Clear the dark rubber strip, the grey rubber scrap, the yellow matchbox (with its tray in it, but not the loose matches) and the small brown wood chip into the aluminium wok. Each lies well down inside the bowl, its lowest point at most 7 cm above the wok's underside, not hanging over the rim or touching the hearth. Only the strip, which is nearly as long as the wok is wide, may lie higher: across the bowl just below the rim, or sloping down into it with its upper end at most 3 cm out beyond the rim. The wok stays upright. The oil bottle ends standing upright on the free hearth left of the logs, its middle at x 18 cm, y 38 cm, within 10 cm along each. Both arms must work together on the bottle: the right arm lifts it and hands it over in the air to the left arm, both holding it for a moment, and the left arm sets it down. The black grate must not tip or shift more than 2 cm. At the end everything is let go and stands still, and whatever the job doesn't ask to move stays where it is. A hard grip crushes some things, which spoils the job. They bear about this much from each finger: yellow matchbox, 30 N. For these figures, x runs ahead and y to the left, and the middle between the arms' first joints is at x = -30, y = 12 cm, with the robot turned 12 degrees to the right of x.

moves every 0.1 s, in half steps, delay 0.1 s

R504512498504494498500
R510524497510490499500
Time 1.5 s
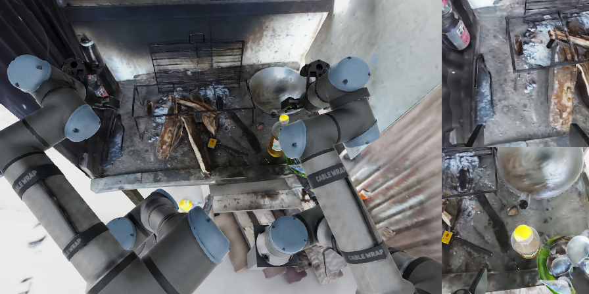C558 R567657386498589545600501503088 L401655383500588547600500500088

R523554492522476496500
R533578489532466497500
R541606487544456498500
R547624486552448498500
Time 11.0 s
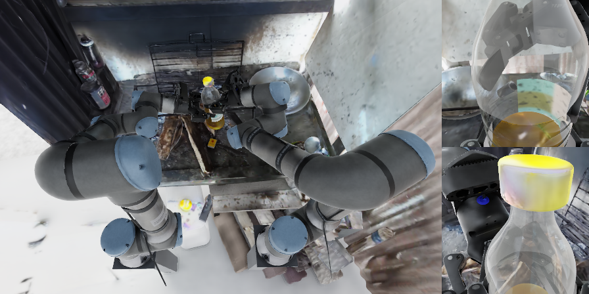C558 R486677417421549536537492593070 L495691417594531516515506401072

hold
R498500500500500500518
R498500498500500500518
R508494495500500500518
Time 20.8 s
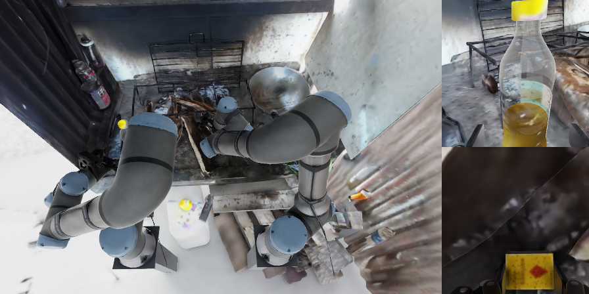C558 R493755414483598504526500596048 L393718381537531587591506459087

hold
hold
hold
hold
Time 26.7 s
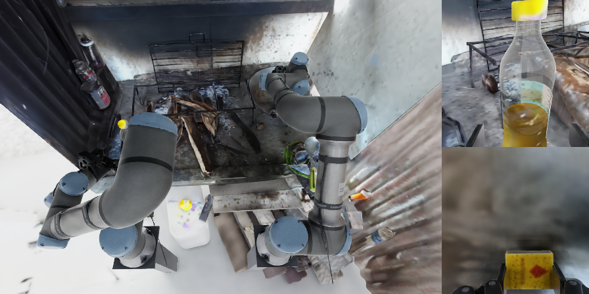C558 R583751490490598515583500555048 L393718381537532587591506459087

R495482494498498498522
R491466485498494498522
R474434456496486496515
R458404430494478496500
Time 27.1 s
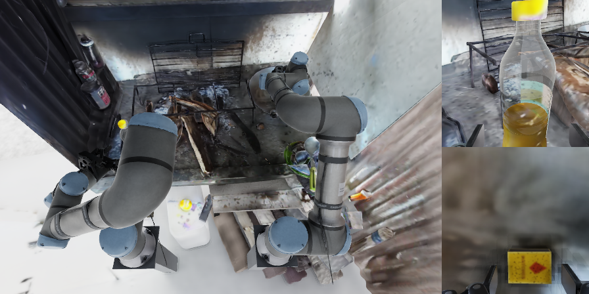C558 R582749490490599514583500556069 L393718381537532587591506459087

R434394394492470495500
R415392367493466493500
R398402345493464493500
R389416330493464493500
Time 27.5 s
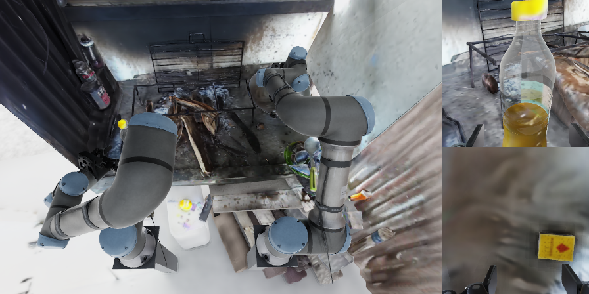C558 R574736477491599510575500566070 L393718381537532587591506459087

R382430322493464493500
R378444318493464493500
R377456315493466491500
R375464315495466492500
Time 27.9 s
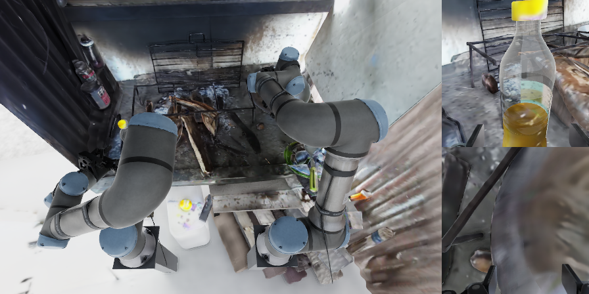C558 R561729458493600506566500575070 L393718381537532587591506459087

R373474313495468492500
R373482313495468492500
R371496315495470492500
R370508317497470494500
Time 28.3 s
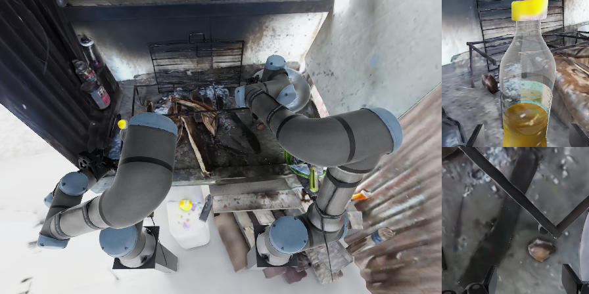C558 R544725434496600502553500585070 L393718381537532587591506459087

R370528323497472494500
R371544329497474494500
R388558352498478494500
R402566374498482496500
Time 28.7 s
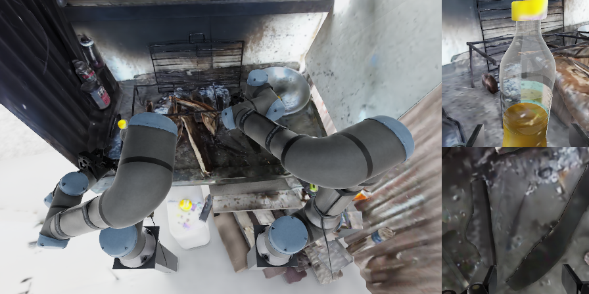C558 R528729413499600500543500590070 L393718381537532587591506459087

R427562408498488496500
R445554433500492498500
R465538459
R480522476
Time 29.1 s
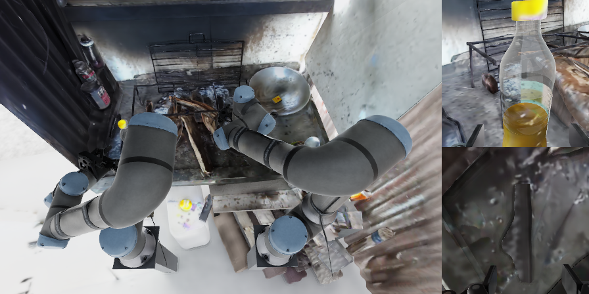C558 R519736402500600500539500592070 L393718381537532587591506459087

R489512487
R495506494
R498502496
hold
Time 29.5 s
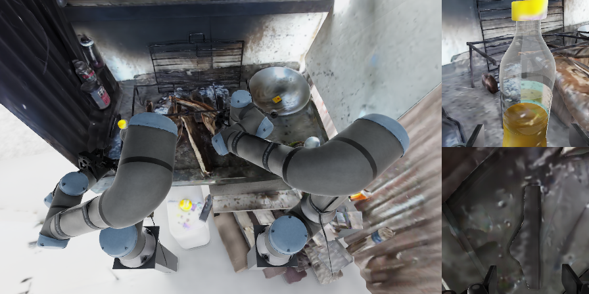C558 R518737401500600500538500592070 L393718381537532587591506459087

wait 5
R502516500
R502534500500502500500
R504566500
R504594500498504500500
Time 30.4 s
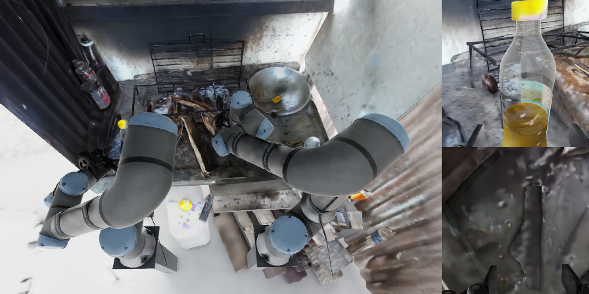C558 R518739400500600501538500592070 L393718381537532587591506459087

R504598500
R502596500
R502578498
R502564498
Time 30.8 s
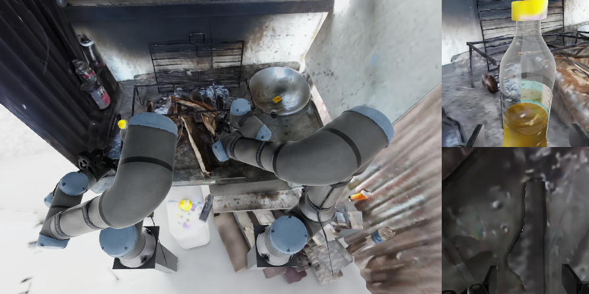C558 R518750401500600500539500592070 L393718381537532587591506459087

R502542498
R502528498
R500516500500500500465
R500508500500500500465
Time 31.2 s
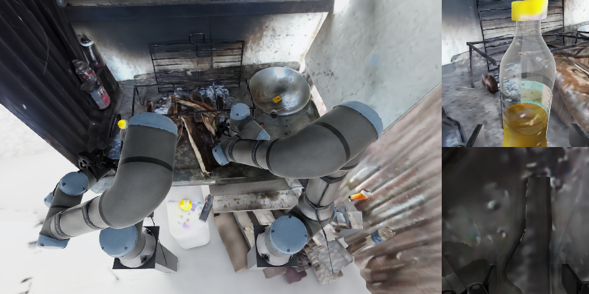C558 R518755400500600500540500592070 L393718381537532587591506459087

R500504500500500500465
hold
R500502500500500500473
R500502500500500500486
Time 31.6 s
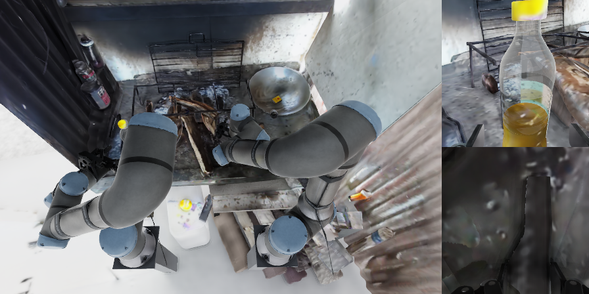C558 R518756400500600500540500592048 L393718381537532587591506459087

R500502500500500500487
R506484502500502500487
R512464505
R530420521500508500490
R545380534500512500490
R568352558500516500490
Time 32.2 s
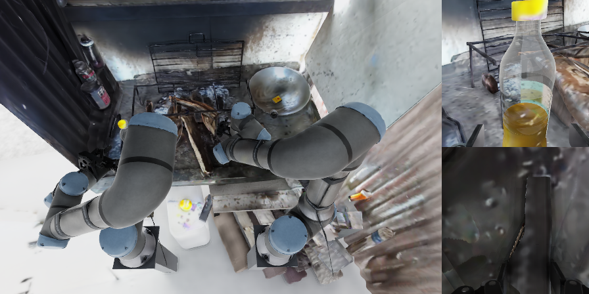C558 R520752401500600500541500591048 L393718381537532587591506459087

R586336577500520500490
R602336597500524500490
R615338612500528500490
R624350625500532500490
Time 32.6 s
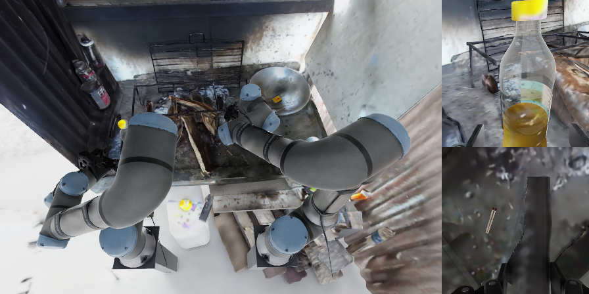C558 R529734410500600500548500588048 L393718381537532587591506459087

R631360635500534500490
R637380646500534500490
R640394654500536500490
R641428664500536500490
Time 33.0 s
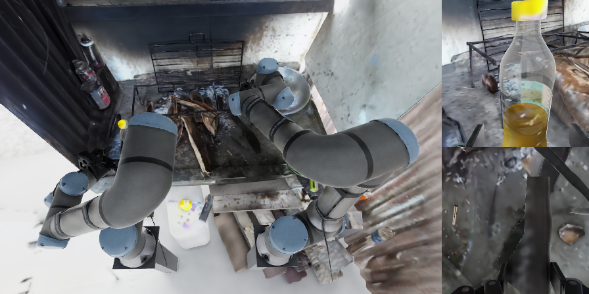C558 R544718426500600500560500580048 L393718381537532587591506459087

R640458672500538500490
R632510673500536500490
R622552673500536500490
R605600661500532500490
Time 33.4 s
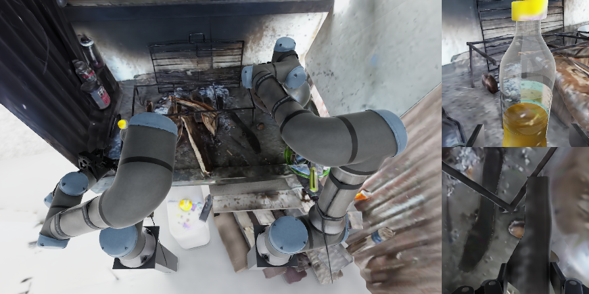C558 R560712446500600500571500570048 L393718381537532587591506459087

R590634652500530500490
R569652634500524500490
R555662617500522500490
R541646592500516500490
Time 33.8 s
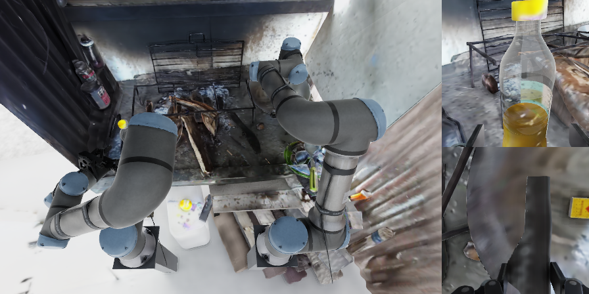C558 R572729467500600500580500560048 L393718381537532587591506459087

R528626571500512500490
R520596552500508500490
R513572537
R508546523
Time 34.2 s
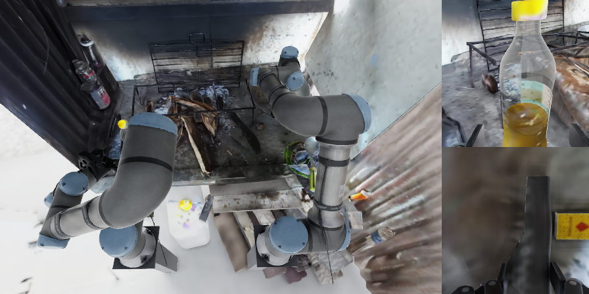C558 R575743475500600499583500556048 L393718381537532587591506459087

R505528514
R503514508
R502506504
hold
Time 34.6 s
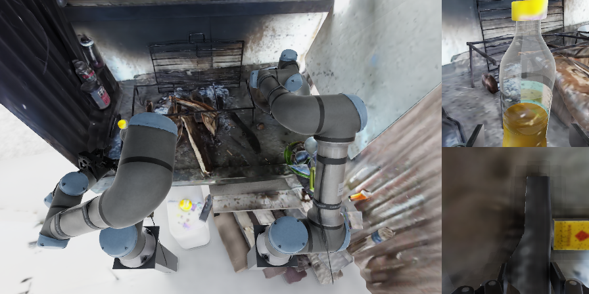C558 R576747476500600499583500556048 L393718381537532587591506459087

hold
hold
hold
R500498500500502500524
R500498500500502500524
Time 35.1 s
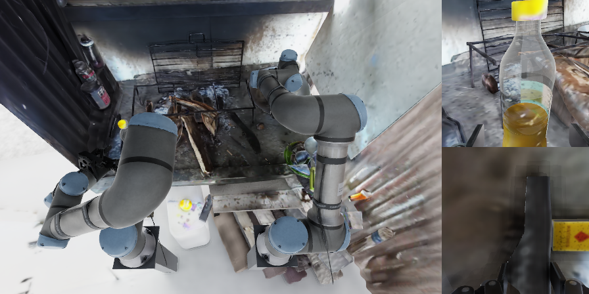C558 R576747477500600500583500555048 L393718381537532587591506459087

R498480496498490498524
R498460494496476496524
R494416479491444491522
R488374469485418485507
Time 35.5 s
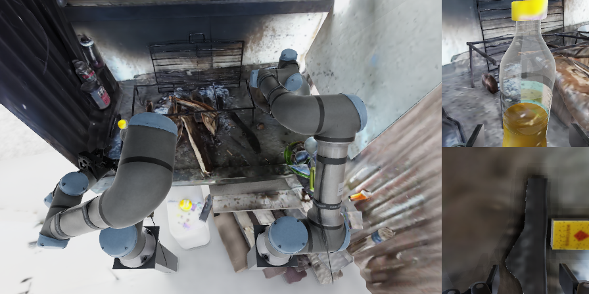C558 R576744476501600498580500560072 L393718381537532587591506459087

R482346446482390478500
R478330430482372472500
R470338403485362467500
R465350383487356465500
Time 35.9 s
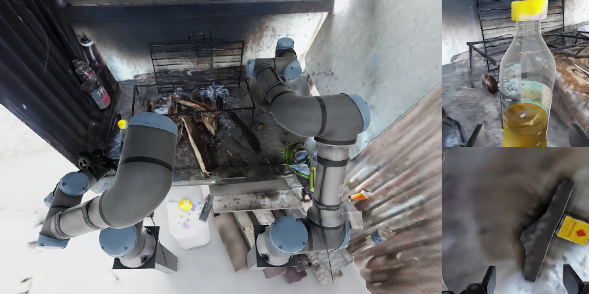C558 R574726470512599495545499589072 L393718381537532587591506459087

R458384352493354461500
R452410330497354462500
R445450311503356462500
R442480299509358463500
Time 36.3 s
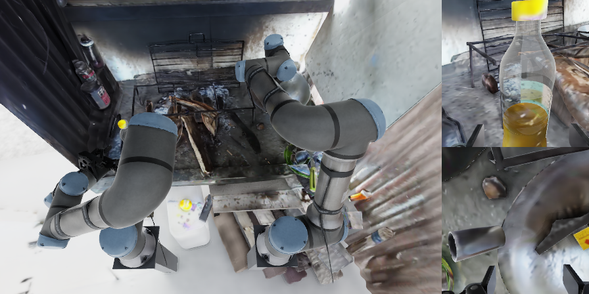C558 R569714455527596503493499600072 L393718381537532587591506459087

R443518315515358465500
R445544333521356468500
R454570376524358472489
R461588413528358474489
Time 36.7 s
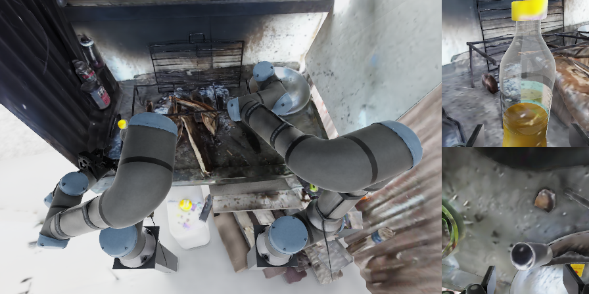C558 R561715431531590530432499573072 L393718381537532587591506459087

R472600456532366481489
R479606486531372485490
R485606515531384488494
R491606533531394492500
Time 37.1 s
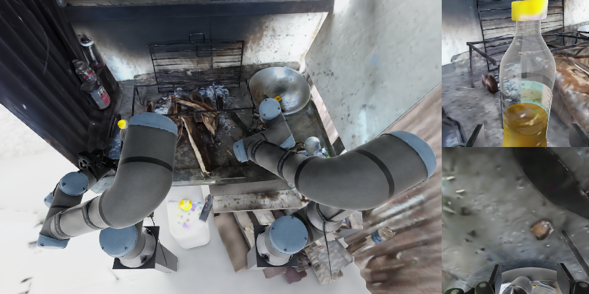C558 R557728427513584553404499526061 L393718381537532587591506459087

R495588538525414494500
R499572536520432496500
R500546524514454497500
R501528514508472499500
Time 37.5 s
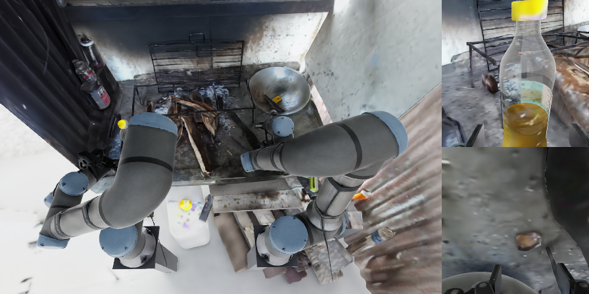C558 R557738431495578563400500492061 L393718381537532587591506459087

R502516506504486500500
R500508502502492500500
hold
hold
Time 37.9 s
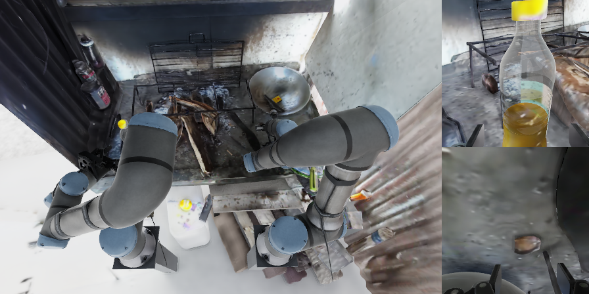C558 R557740432491577563401500486061 L393718381537532587591506459087

hold
hold
hold
hold
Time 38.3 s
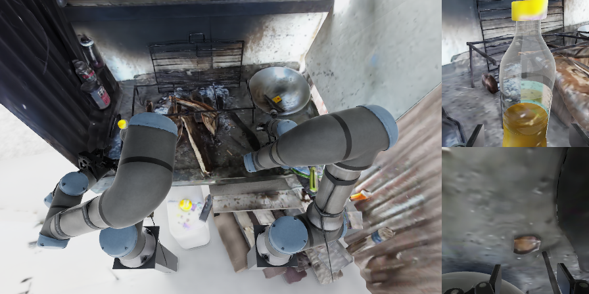C558 R557740432490577564401500485061 L393718381537532587591506459087

R499512510
R496524522
R492548544
R489568561
R489574565
R491572563
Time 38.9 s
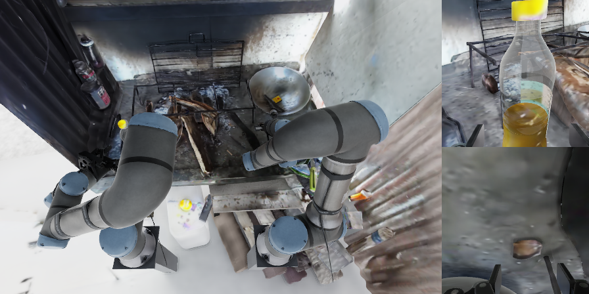C558 R556746437490577563401500485061 L393718381537532587591506459087

R492560552
R495548540
R496532526
R499518516
